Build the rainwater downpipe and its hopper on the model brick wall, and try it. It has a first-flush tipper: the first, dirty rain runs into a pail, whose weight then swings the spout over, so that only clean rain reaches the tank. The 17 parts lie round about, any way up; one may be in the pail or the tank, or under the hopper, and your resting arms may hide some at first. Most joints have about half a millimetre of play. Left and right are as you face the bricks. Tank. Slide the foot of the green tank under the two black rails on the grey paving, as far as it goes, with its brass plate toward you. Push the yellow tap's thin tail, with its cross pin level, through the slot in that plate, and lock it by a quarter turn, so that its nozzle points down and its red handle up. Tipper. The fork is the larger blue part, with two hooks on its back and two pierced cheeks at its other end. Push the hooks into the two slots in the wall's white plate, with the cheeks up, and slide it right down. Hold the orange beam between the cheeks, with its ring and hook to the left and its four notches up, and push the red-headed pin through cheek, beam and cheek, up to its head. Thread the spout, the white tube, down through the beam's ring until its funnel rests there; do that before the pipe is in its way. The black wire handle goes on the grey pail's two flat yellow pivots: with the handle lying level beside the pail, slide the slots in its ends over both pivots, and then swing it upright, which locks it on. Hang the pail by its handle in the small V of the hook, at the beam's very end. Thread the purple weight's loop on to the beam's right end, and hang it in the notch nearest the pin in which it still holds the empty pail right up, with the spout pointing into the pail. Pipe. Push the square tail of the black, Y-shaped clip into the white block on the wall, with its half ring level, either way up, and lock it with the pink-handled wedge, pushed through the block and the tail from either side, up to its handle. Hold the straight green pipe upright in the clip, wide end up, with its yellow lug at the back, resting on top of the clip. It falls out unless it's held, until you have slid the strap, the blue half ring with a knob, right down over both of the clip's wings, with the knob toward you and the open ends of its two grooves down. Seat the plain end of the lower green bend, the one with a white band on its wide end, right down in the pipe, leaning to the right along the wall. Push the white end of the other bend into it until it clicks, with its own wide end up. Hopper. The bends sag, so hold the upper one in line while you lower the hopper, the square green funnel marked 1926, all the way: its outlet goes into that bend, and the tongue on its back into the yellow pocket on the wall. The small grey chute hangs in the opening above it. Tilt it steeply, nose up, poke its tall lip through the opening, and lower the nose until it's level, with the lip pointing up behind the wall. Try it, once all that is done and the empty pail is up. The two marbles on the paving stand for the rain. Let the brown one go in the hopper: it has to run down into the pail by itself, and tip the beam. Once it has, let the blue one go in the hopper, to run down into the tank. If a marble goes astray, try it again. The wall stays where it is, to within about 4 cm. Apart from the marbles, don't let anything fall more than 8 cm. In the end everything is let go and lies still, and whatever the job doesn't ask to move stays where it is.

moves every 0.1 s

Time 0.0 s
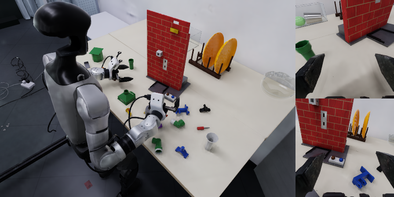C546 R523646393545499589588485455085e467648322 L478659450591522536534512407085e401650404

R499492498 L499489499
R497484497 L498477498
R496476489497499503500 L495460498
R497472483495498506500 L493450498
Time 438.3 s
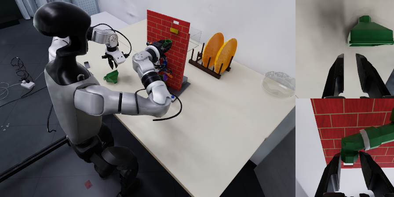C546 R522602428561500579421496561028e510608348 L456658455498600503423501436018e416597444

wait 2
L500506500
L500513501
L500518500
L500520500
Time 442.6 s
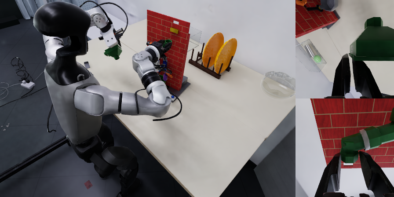C546 R522602428561500579421496561028e510608348 L468621450543587525413548486005e403587438

L525442475522529481496
L526444472522529480496
L526444470523529480496
L525446466522529479496
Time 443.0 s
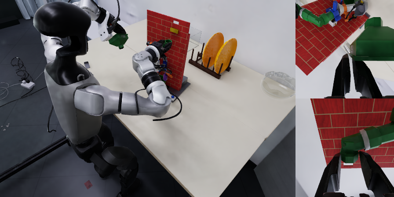C546 R523602428561500579421496561027e510608348 L477600441572564526431565531005e402585437

L525447463522529479496
L524448460521529479496e513498504
L524449459521528479496e518497506
L521447458521528478496
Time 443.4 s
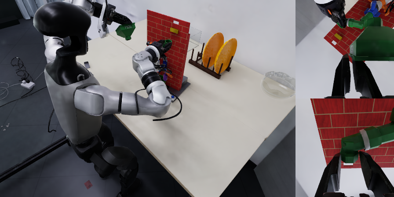C546 R523602428561500579421496561027e510608348 L485582426592538510466565568005e405584438

L519446456521528478496
L518454457520528480496
L518459458520528481496
L518465461521529483496
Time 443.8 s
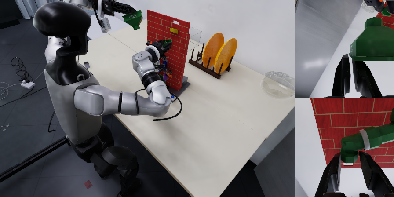C546 R523602428561500579421496561027e510608348 L491566409597514481511546588005e414580438

L518469462522529484496
L522482472523527488496
L526493480524525491496
L529507495523520497496
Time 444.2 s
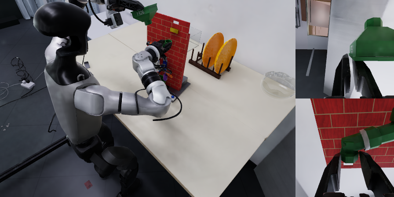C546 R523602428561500579421496561027e510608348 L498559396586510450549515586005e427577435

L530517505522516501496
L531533522519510508496
L530545532518506514496
L528551539516502517496
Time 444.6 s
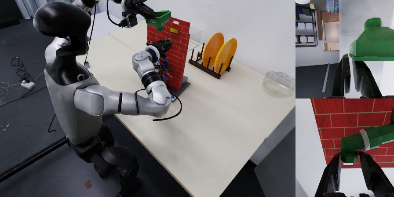C546 R523602428561500579421496561027e510608348 L508570401575530441562501579005e436574431

L526553541515500518496
L522542538511499514496
L517530533507498509496
L513518526504498504496
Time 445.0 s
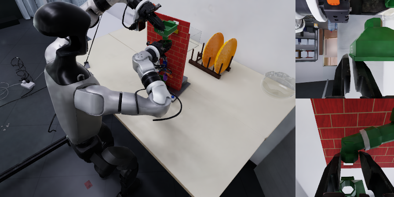C546 R523602428561500579421496561027e510608348 L515583412568548445562501578005e445575426

L510513520502499502496
L508510516
L507508515
L504505510
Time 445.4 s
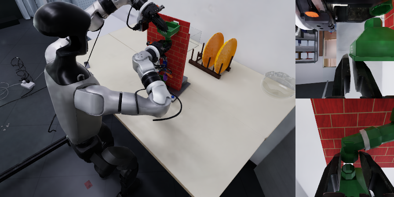C546 R523602428561500579421496561027e510608348 L518586416568549445563501578005e449577423

L502504507
L500503504
L500503503
L500503503
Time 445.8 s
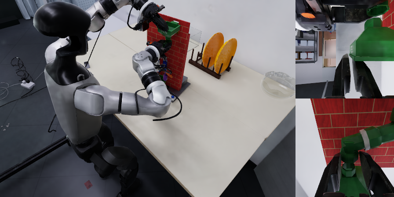C546 R523602428561500579421496561027e510608348 L518586417568549445562501578005e450577422

L500503503
L500502502
hold
hold
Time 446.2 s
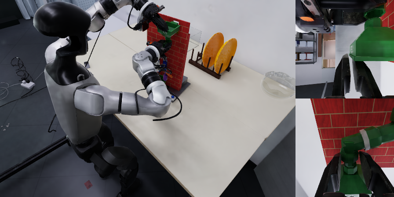C546 R523602428561500579421496561027e510608348 L518587417568550446562501579005e450577422

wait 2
L501502500
L502504500
L502505500
L503505499
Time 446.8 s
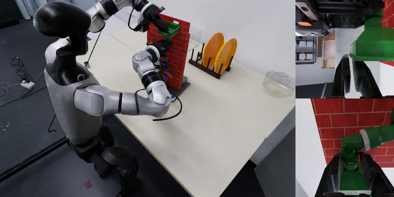C546 R523602428561500579421496561027e510608348 L519588418568550446561501579005e450578423

L502503498
hold
hold
hold
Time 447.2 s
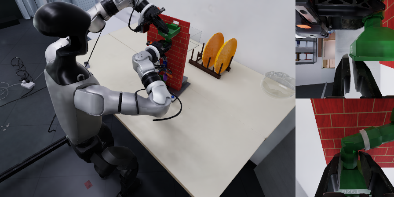C546 R523602428561500579421496561027e510608348 L519589418568550446562501579005e450578423

hold
L500500499
hold
L500501500
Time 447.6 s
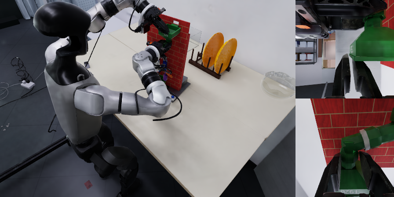C546 R523602428561500579421496561027e510608348 L519589417568550446562501579005e450578423

L499501501
L499502501
L500503500
L500504499e498497499
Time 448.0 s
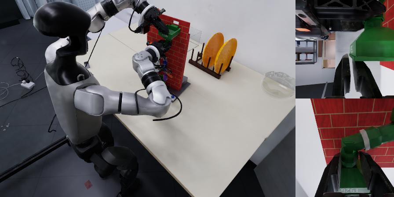C546 R523602428561500579421496561027e510608348 L519590418568550446562501579005e450579424

L500503500e498496499
L500503500
L500502500
L500503500
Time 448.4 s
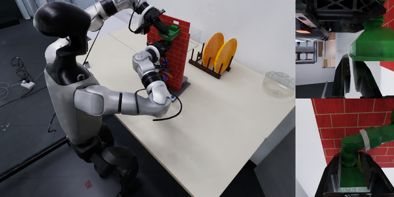C546 R523602428561500579421496561027e510608348 L519590418568549446562501578005e449578424

L500504500
L500505500
L500505500
L500504500
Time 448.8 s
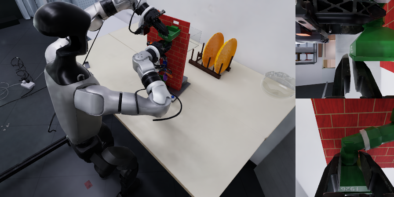C546 R523602428561500579421496561027e510608348 L519591418568549446562500579005e448578425

L500502500
L500502500
L500502500
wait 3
L500500500
hold
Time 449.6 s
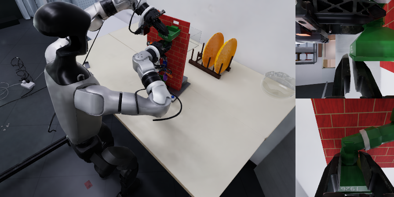C546 R523602428561500579421496561027e511608348 L519591418568549446562501579005e448578425

hold
hold
hold
R499501500500500500514
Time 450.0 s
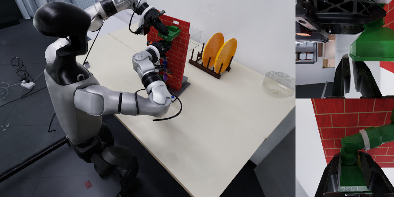C546 R523602428561500579421496561027e511608348 L519591418568549446562501579005e448578425

R499500500500500500511
R500500500500500500508
hold
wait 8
R495501495
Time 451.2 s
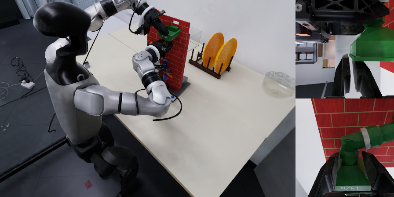C546 R522602428561499579421496561037e511608348 L519591418568549446562501579005e449578425

R492501490
R491502487
R494502490
R494502492
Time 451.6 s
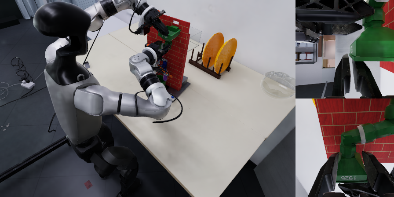C546 R520602425560499580420496560037e511608346 L519591418568549446562501579005e449578425

R495501493
R496502492
R496502492
R496503492
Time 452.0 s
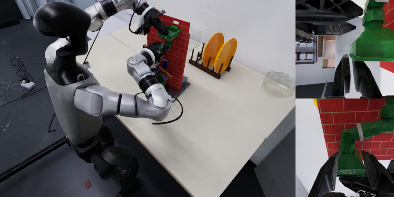C546 R518602423560499580420496560037e511608345 L519591418568549446562501579005e449578425

R496502494
R499503496
R501503497
R502503498
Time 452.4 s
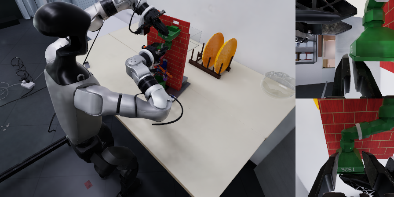C546 R517602422560499580420496560037e511608344 L519591418568549446562501579005e449578425

R501502499
R501502499
R500502499
hold
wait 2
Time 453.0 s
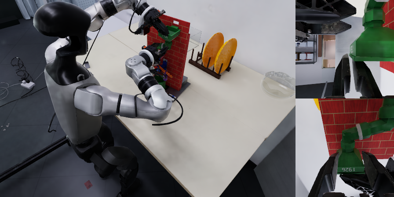C546 R517602421561499579421496561037e511608344 L519591418568549446562501579005e448578425

hold
L500501501
L499502501501500500496
L499503501
L499504501
L500502502
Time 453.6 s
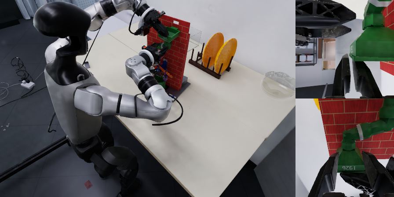C546 R517602421561499579421496561037e511608344 L519592418568551447562500579005e448578425

L500501501
L500502501
L500502501
L500502502
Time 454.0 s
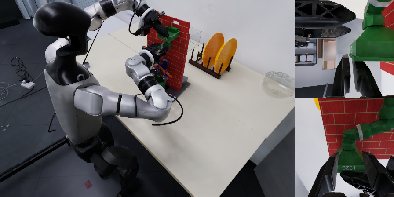C546 R517602421561499579421496561037e511608344 L519592418568551447562499579005e447578426

L500502501
L500502501
L500502501
L500502501
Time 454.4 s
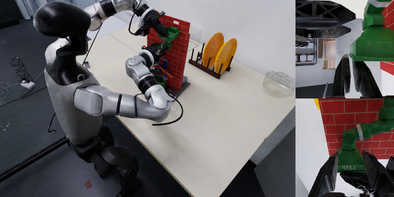C546 R517602421561499579421496561037e511608344 L519592418568550447562499579005e447578426

L500502502
hold
L500502501
hold
L500501501500500501514
L500501501500500501512
L500500502500500500508
L500498503
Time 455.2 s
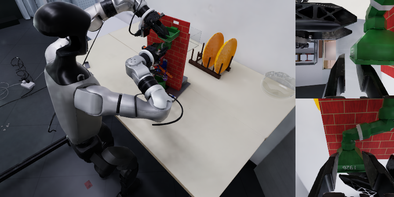C546 R517602421561499579421496561037e511608344 L519593417567550446562501578015e448579426

L500498502
L500498502
L500499502
L500499501
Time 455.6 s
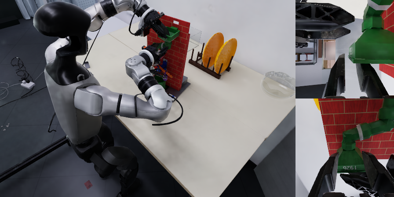C546 R517602421561499579421496561037e511608344 L519593418568550446562501578015e448578426

hold
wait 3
R498506501500498507500 L493494504
R495512501501497513500 L485488509
R490518502503494524500 L482481509495498498500
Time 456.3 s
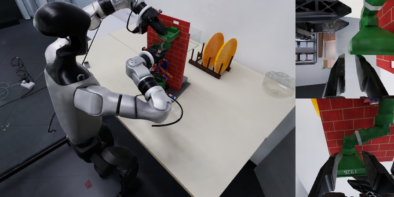C546 R517606421559506580421488560037e510609343 L516591421568550447561501579015e445578427

R486521504505491530500 L484476505490497497500
R483522505507490536523 L492468494478496493500
R483521504508491538523 L498461487469494490500
R483517502509492539512 L497461481461495491500
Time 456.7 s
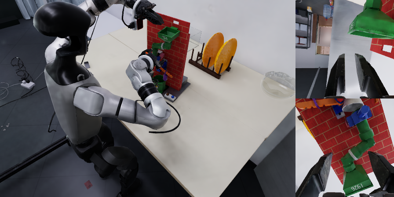C546 R512615422545524586429451551059e509614340 L514581422577529444554517582015e439578432

R484514500510493539500 L494464476458498493500
R486509498512495539500 L488470472457504495500
R488507497512496539500 L483474470457508497500
R492504495514498539500 L476477478457510497500
